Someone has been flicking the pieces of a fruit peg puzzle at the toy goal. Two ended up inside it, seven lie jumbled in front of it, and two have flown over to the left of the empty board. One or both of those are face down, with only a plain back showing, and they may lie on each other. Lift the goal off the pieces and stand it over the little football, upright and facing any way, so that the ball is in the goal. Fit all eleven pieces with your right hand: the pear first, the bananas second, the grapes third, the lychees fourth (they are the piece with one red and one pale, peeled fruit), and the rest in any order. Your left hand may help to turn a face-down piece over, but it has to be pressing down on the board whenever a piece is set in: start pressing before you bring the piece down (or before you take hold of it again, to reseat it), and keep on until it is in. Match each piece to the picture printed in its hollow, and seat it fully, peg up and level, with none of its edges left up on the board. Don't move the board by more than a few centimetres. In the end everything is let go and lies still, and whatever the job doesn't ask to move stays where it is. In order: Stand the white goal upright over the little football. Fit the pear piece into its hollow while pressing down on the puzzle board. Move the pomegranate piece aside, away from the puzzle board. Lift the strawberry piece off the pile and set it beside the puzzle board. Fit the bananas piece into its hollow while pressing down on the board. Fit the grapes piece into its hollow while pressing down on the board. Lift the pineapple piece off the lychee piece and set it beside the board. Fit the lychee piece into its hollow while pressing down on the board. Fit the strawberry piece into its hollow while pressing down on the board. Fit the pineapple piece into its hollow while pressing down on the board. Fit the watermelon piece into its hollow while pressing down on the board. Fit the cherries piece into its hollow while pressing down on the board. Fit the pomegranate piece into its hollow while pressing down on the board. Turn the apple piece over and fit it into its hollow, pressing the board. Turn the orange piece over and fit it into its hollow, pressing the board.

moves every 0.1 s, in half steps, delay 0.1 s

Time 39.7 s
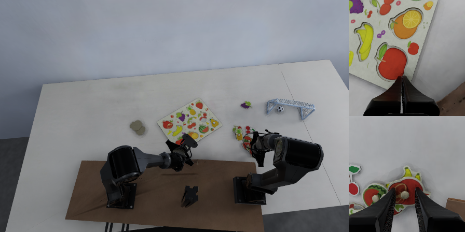C563 R597742320517596520505519402012 L503744321507588547574527438000

R500500500500500500488 L481522488495498505500
R500500500500500500490 L481522490495498505500
R500500500500500500490 L479522490493498506500
R500500500500500500490 L481522490493496506500
R502470500499498496490 L481522490495498507500
R504442501499496494490 L481522488495498505500
R525430503492508500490 L481522488493498506500
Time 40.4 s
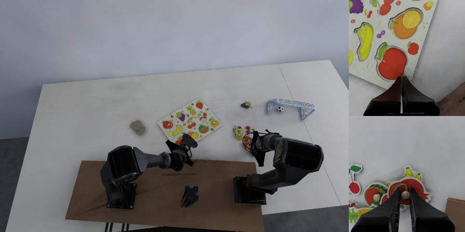C563 R598739320518596520506520402011 L503744321507588547574527438000

R544432504485520507490 L481522490493498506500
R563454508481530517490 L481522490495498507500
R574472508480532519490 L481522488495498505500
R577496507480530521490 L481522488493498506500
R579508507484528522490 L479522490493498506500
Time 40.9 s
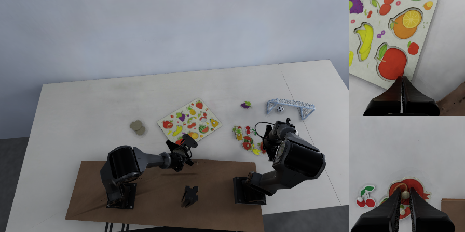C563 R611731321513599505486507401011 L503744321507588547574527438000

R552506505491518516490 L481522490495498505500
R542514505495512513490 L481522488495498505500
R538520506496510511490 L481522488493498506500
R541524507496510511490 L481522490493496506500
R528514508500508508490 L481522490495498505500
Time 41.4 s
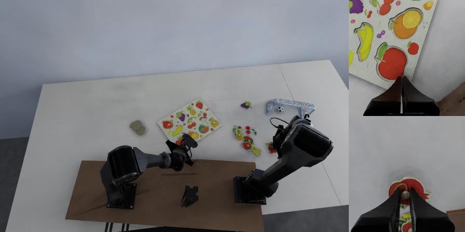C563 R621736322503600499476499403011 L503744321507588547574527438000

R516514507501504506490 L481522488495498505500
R507516505 L481522488495498505500
R508518506 L481522490493496506500
R510516508 L481522490493496506500
R510516508 L481522490495498505500
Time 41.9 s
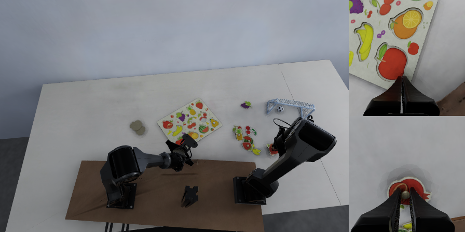C563 R622741322500600497474497403011 L503744321507588547574527438000

R510514506 L481522488495498505500
R507514505502504500490 L481522488494498508500
R507514505 L481522490493498506500
R505510503 L481522490495498507500
R503504503 L481522490495498505500
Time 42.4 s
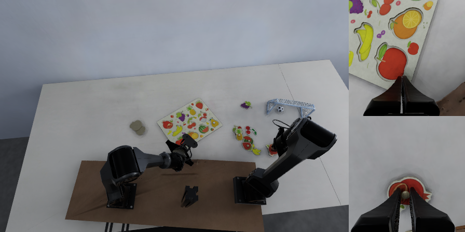C563 R623744322500600497475498403011 L503744321507588547574527438000

R503500503 L481522488493498506500
L479522490493496506500
L481522490495498507500
L481522488495498505500
L481522488493498506500
L481522490493498506500
L481522490495498505500
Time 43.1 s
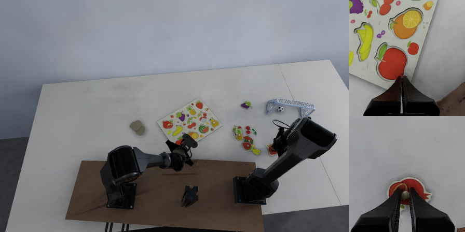C563 R623744322500600498474498404011 L503744321507588547574527438000

L481522488495498505500
L481522488493498506500
L481522490493496506500
L481522490495498505500
R502498502500500500516 L481522488495498505500
R502498502500500500516 L481522488493498506500
R500498502500500500512 L481522490493496506500
L481522490495498505500
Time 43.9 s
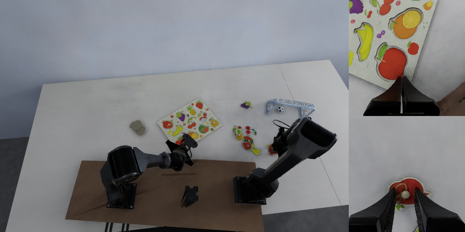C563 R623744322500600498473498404025 L503744321507588547574527438000

L481522488495498505500
L481522488493498506500
L481522490493496506500
R496472501500502502500 L481522490495498505500
R490446500500506502500 L481522488495498505500
R465438498503518505500 L481522488493498506500
R441444495504532509500 L481522490493496506500
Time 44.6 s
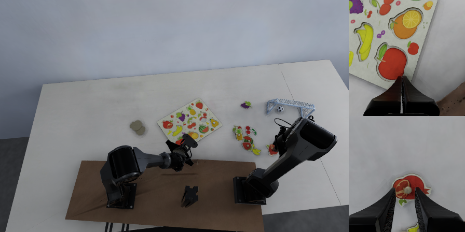C563 R623738323501600500470500405026 L503744321507588547574527438000

R421462493505540515500 L481522490495498505500
R408474490504544518500 L481522488495498505500
R430486489501530514500 L481522488493498506500
R438492489501528512500 L481522490493496506500
R442494490501524512500 L481522490495498505500
